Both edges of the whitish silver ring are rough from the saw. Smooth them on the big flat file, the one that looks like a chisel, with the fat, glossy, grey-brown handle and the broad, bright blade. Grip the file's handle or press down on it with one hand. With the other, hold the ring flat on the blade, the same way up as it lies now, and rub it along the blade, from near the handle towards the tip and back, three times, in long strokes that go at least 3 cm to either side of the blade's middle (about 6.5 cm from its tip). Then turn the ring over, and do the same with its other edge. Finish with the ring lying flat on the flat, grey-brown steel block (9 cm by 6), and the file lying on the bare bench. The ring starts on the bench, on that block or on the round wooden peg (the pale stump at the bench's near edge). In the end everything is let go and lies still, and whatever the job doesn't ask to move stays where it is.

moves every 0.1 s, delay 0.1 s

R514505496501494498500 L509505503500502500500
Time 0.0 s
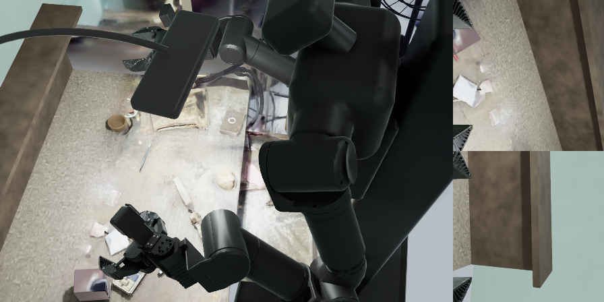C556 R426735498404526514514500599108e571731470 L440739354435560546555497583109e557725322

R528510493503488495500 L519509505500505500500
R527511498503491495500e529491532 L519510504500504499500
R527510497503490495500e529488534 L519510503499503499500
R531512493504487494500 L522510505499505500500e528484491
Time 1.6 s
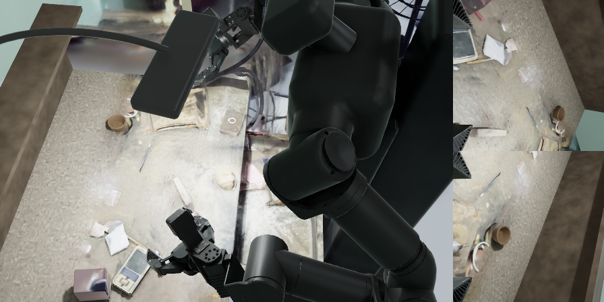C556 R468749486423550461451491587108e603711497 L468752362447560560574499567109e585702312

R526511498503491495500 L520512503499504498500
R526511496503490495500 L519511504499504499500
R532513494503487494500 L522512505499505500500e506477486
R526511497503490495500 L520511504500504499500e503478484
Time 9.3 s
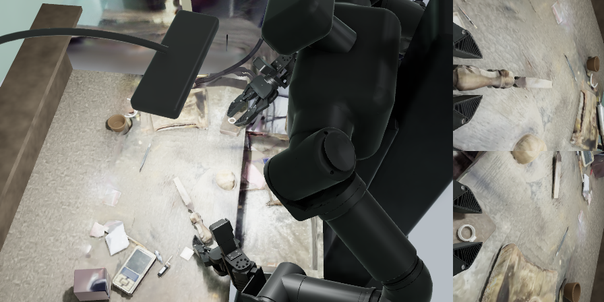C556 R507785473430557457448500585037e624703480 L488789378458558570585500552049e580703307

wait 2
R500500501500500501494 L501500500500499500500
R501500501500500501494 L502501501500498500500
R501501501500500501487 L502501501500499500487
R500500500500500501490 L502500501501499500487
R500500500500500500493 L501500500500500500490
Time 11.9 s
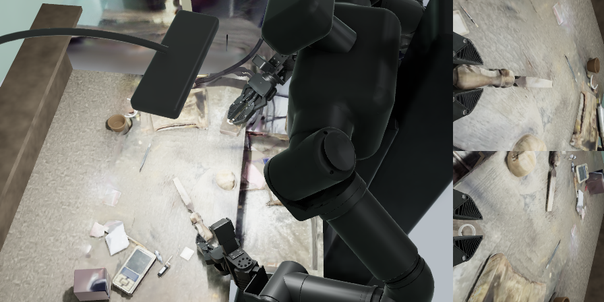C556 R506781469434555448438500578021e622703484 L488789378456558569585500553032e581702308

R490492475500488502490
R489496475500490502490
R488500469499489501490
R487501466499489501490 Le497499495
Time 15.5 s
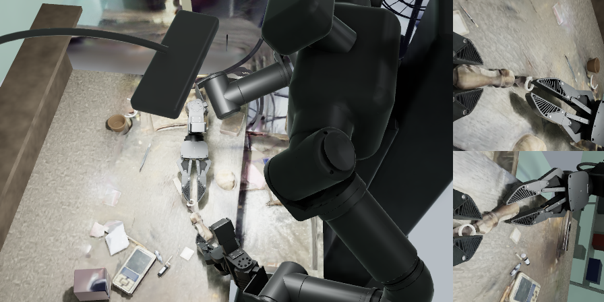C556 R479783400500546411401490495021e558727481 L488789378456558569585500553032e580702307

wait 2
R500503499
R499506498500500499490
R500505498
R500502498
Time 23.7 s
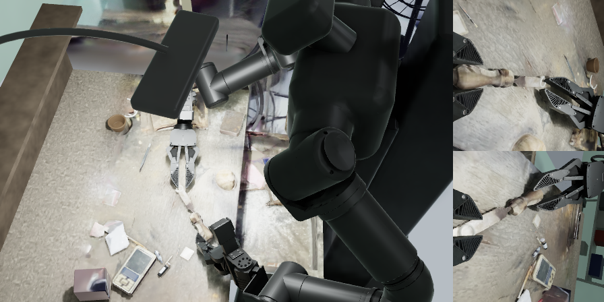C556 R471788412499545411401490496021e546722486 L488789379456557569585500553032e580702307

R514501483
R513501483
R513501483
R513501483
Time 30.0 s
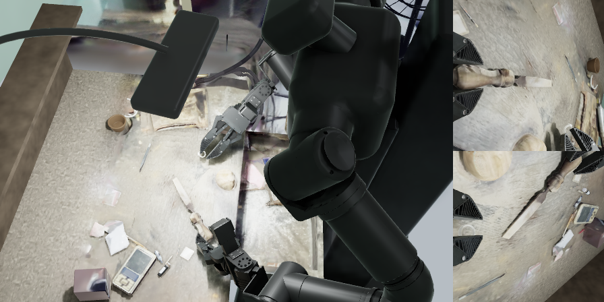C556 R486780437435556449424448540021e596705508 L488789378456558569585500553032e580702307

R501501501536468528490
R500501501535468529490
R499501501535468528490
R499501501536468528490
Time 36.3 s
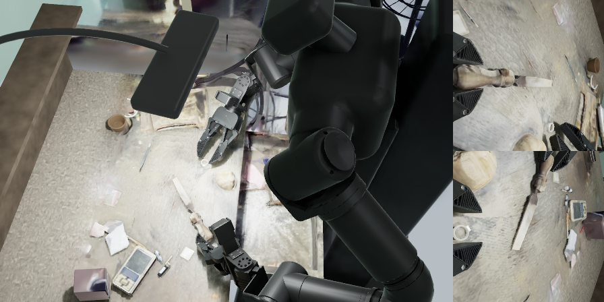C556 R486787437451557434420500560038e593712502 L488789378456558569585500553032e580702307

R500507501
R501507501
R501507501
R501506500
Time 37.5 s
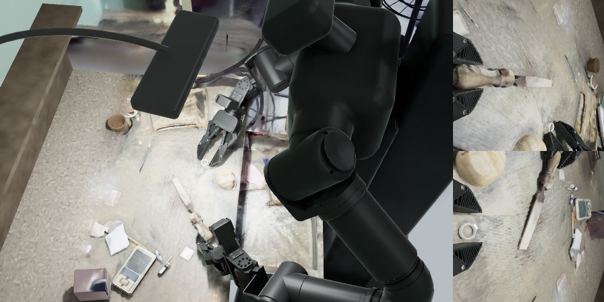C556 R486791437450556434420500560038e592713501 L488789378456558569585500553032e580702307

R500500500
R500500500500500500500
hold
hold
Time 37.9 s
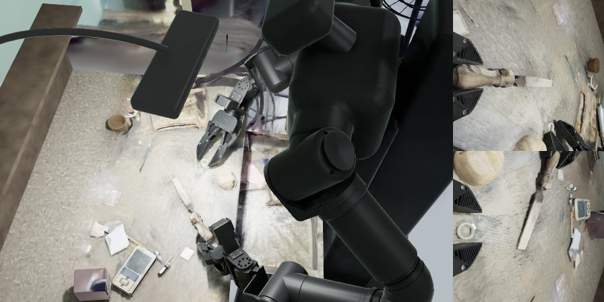C556 R486791437450556434420499560038e592714501 L488789378456558569585500553032e580702307

R501499500
R500497500
R500497500
hold
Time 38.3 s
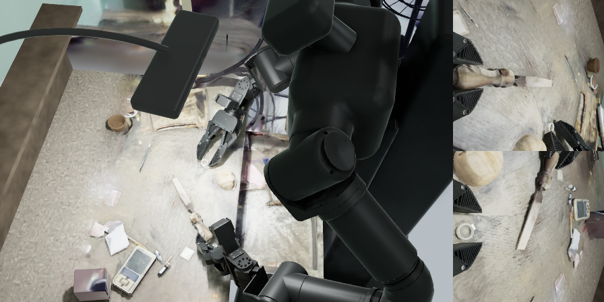C556 R486790437450556434420500560038e592713501 L488789378456558569585500553032e580702307

hold
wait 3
R502501501501500499493
R503501502501500499493
R502500501501500500486
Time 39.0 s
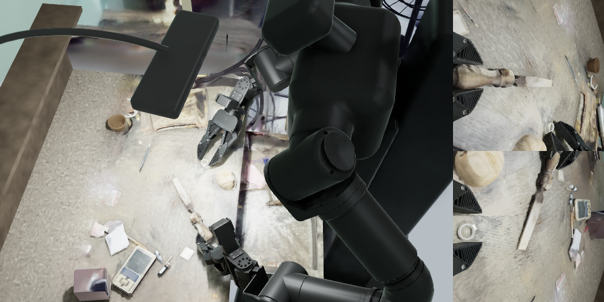C556 R486790437451557434420500560035e592713501 L488789378456558569585500553032e580702307

R501500501500500500490
R500500500500500500493
hold
hold
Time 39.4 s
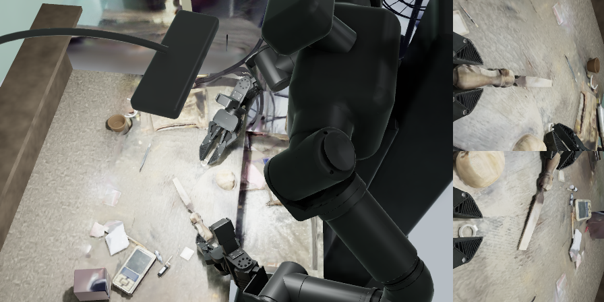C556 R486790437451557434420500560024e593713501 L488789378456558569585500553032e580702307

hold
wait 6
R500500500500500500476
R500500500500500500476
R500500500500500500481
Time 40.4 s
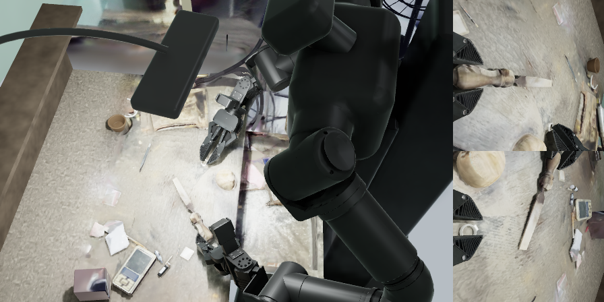C556 R486790437451557434420500560020e592713502 L488789378456558569585500553032e580702307

R500500500500500500481
R500500500500500500481
R499488496499493501490
R499477492498487502490
R494474486498484504490
R494478480498484504490
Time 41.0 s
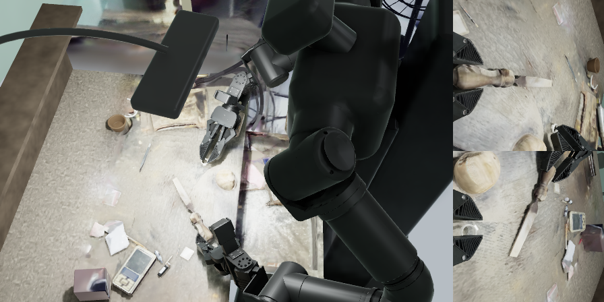C556 R487785435458555428413500550020e589713503 L488789378456558569585500553032e580702307

R492488472498485503490
R490494465497486503490
R492497469497490503490
R492497470498490503490
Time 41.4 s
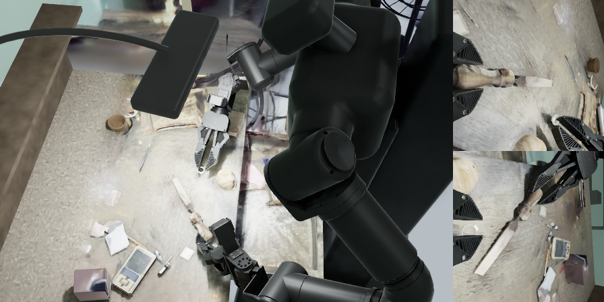C556 R484781423473551418405497530020e579717501 L488789378456558569585500553032e580702307

R492499467498488502490
R491497469498490502490
R492498474498491502490
R495499476498491502490
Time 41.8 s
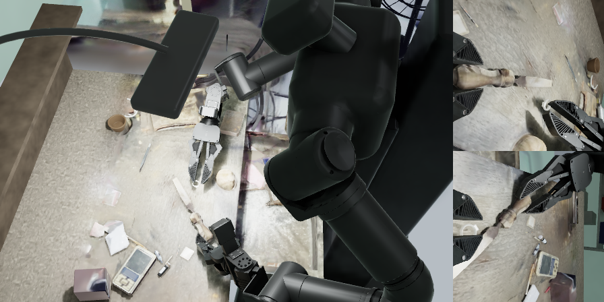C556 R482782411484549414401495516020e570721496 L488789378456558569585500553032e580702307

R494499478498492502490
R495499482499493501490
R496500487499495501490
R497501490499495502490
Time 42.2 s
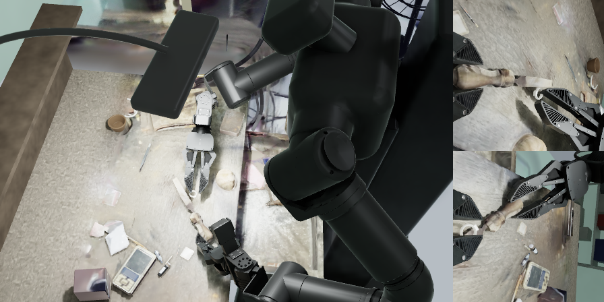C556 R480782405491547412400494507020e563723492 L488789378456558569585500553032e580702307

R499503492499495501490
R499503492499495501490
R498502492499495501490
R498503492499495501490
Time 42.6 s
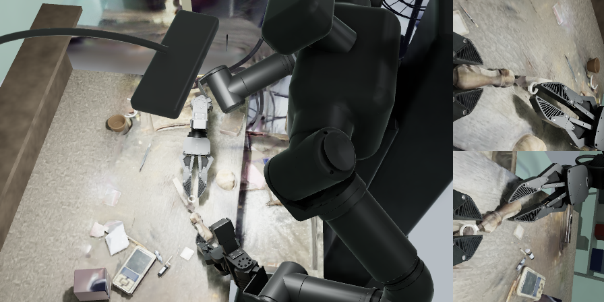C556 R479783402496546411400492501020e559724489 L488789378456558569585500553032e580702307

R498502493499495501490
R499502495500496501490
R499500497
R500499498
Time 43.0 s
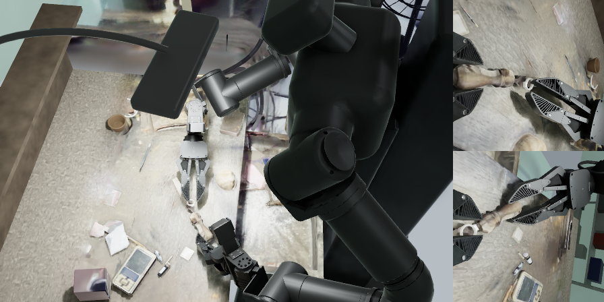C556 R479784400500546411401491495020e555724487 L488789378456558569585500553032e580702307

hold
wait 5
R500503499
R500506498
R500505499
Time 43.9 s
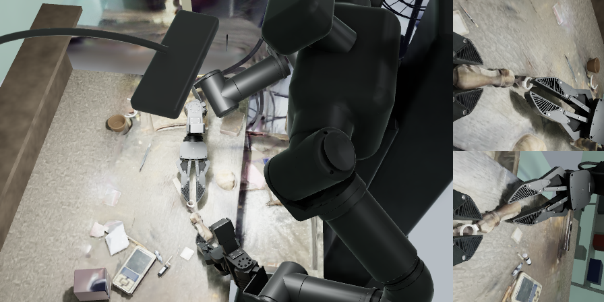C556 R479785399501546411401491494020e554724486 L488789378456558569585500553032e580702307

R499503499
R499502500
R499502500
R499502500
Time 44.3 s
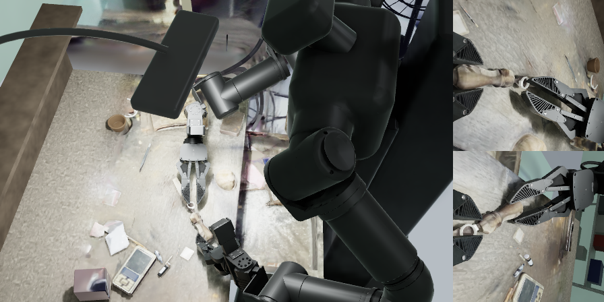C556 R479786399501546411401491494020e553725485 L488789378456558569585500553032e580702307

R499502499
R499502499
R499503500
R499503500
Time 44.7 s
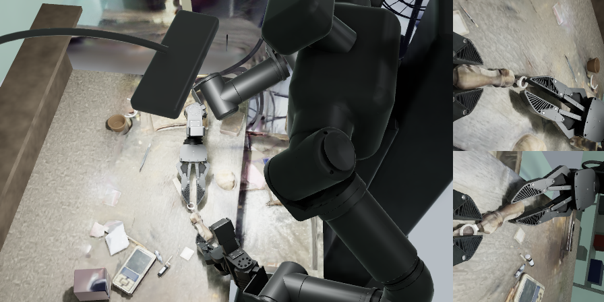C556 R479787399501546411401491494020e553725485 L488789378456558569585500553032e580702307

R500503500
R500500500
hold
hold
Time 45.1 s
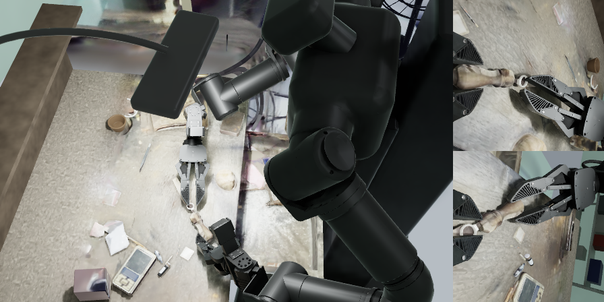C556 R479787398501545411401491494020e553725485 L488789378456558569585500553032e580702307

hold
R500503502
R499504502
R496504506
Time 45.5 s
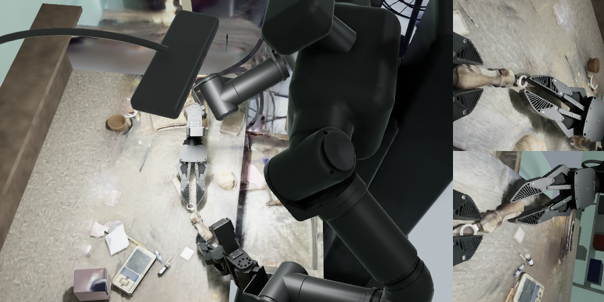C556 R479787399501545411401490494020e553725485 L488789378456558569585500553032e580702307

R494504511
R492505516
R491505518
R490506519
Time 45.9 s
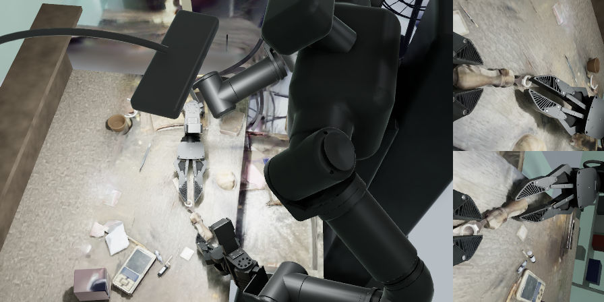C556 R477787402501545411401490494020e551724485 L488789379456558569585500553032e580702307

R490506518
R490505518
R490505518
R490505519
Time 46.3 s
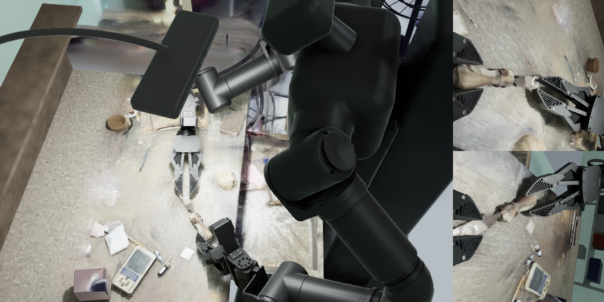C556 R473788409501545411401490494020e547723485 L488789379456557569585500553032e580702307

R491505518
R494505512
R495505510
R495505510
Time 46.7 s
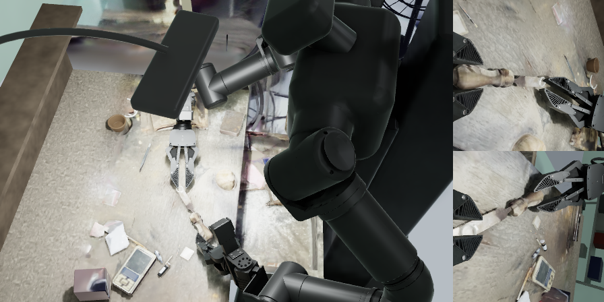C556 R470788413501545411401490494020e544722485 L488789379456557569585500553032e580702307

R495505512
R496505510
R497504509
R497504509
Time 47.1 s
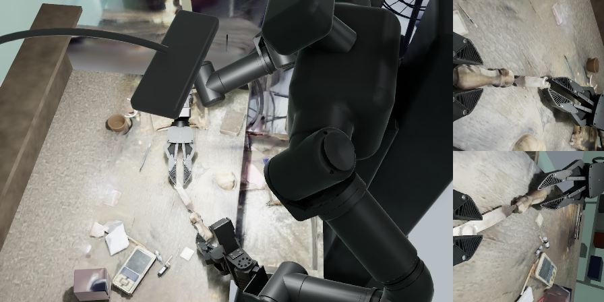C556 R468788416501545411401490494020e542721485 L488789379456557569585500553032e580702307

R497504509e491495502
R497504507e491495502
R499504506
R500504505
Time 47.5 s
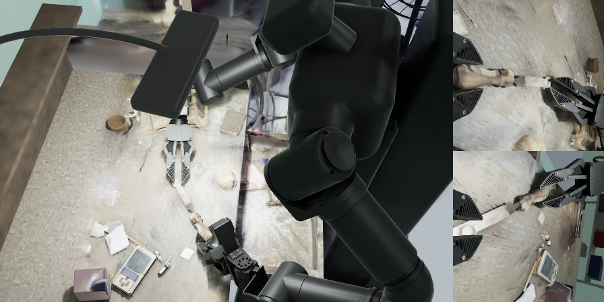C556 R467789418501545411401490494020e540720485 L488789379456557569585500553032e580702307

R501504504
R501504503
R501504503
R501503503
R501503503
R501503503
R501503502
R501503502
R505503498
R508502493
R511501487
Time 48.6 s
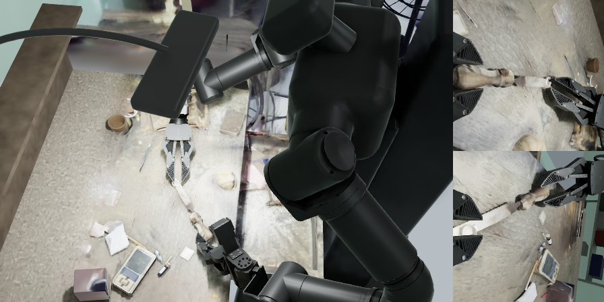C556 R467789418500545411401490495020e541720486 L488789379456557569585500553032e580702307

R514501483
R514501482
R514501483
R513501483
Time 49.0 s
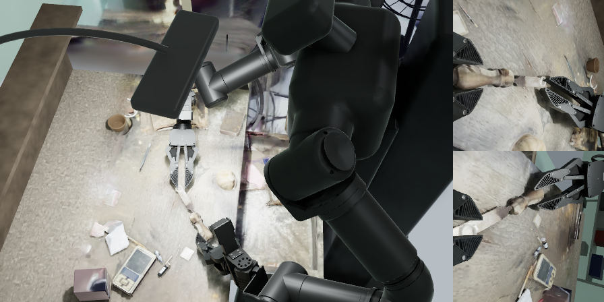C556 R470788412499546411401490496020e545721487 L488789379456557569585500553032e580702307

R513501483
R513501483
R514501483
R514501483
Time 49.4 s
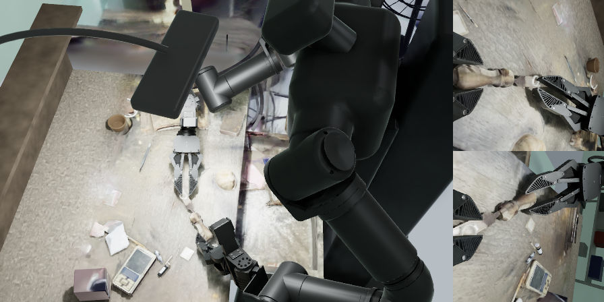C556 R474787406499546411401490496020e549723487 L488789379456558569585500553032e580702307

R514501483
R512501485
R511502486
R505503496
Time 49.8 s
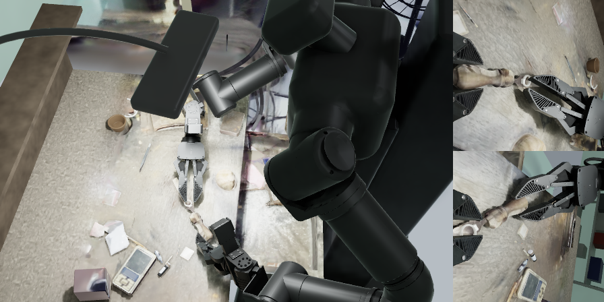C556 R477787401500545411401490495020e551723487 L488789379456558569585500553032e580702307

R501504505
R497504512
R493505516
R490505518
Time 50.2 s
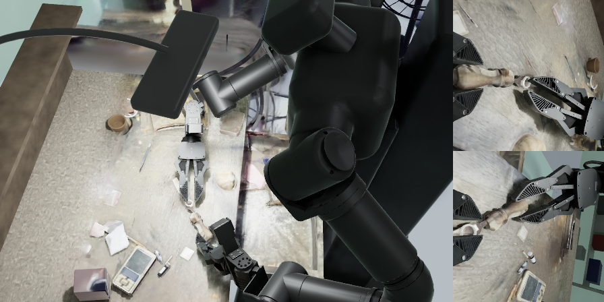C556 R477787402501545411401490494020e550723487 L488789379456558569585500553032e580702307

R489505518
R489505518
R490505518
R490505518
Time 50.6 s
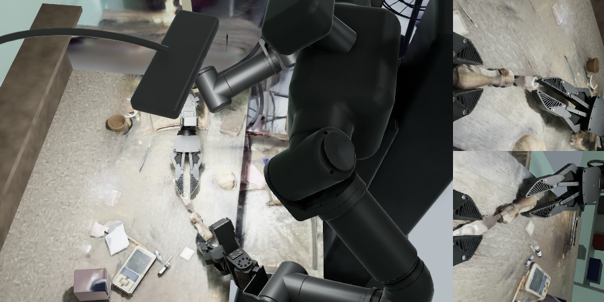C556 R474788408501545411401490494020e547722487 L488789379456557569585500553032e580702307

R490505518
R490505518
R490505518
R491505516
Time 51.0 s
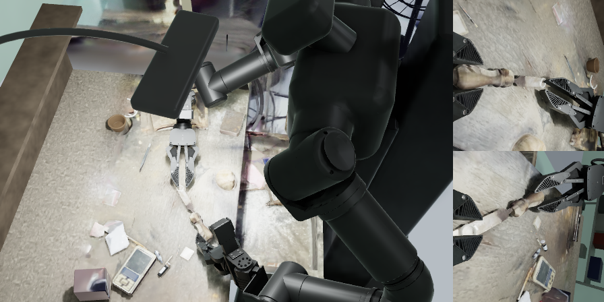C556 R470788415501545411401490494020e543721486 L488789379456557569585500553032e580702307

R492504514
R498503505
R504502496
R508501488
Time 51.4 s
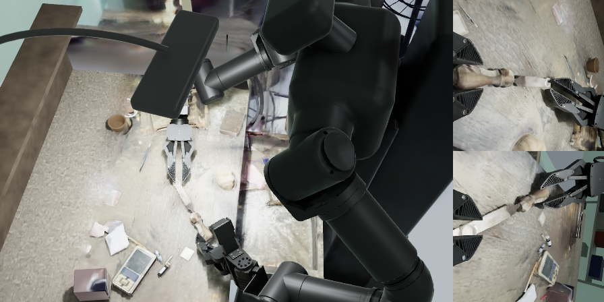C556 R468788418500545411401490495020e541720486 L488789379456557569585500553032e580702307

R512501484
R514501482
R514501483
R513501483
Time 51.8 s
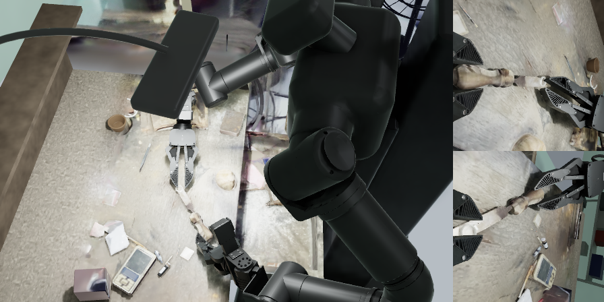C556 R471788412499546411401490496020e545721487 L488789379456557569585500553032e580702307

R513501483
R513501483
R514501483
R514501483
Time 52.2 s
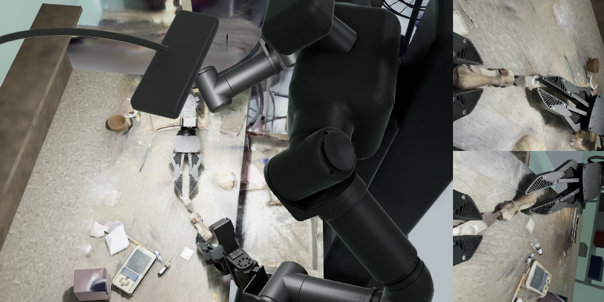C556 R474787406499546411401490496020e549723487 L488789379456557569585500553032e580702307

R514501483
R512501485
R511502486
R505503496
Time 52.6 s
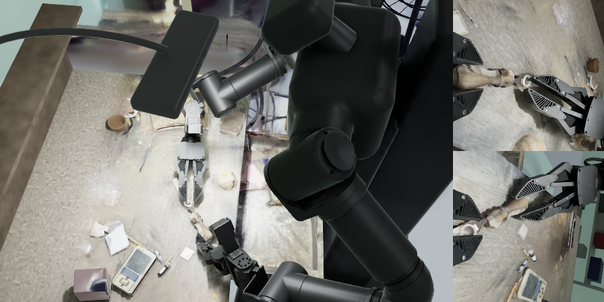C556 R477787400500545411401490495020e551723487 L488789379456558569585500553032e580702307

R501504505
R496504512
R492505516
R490505518
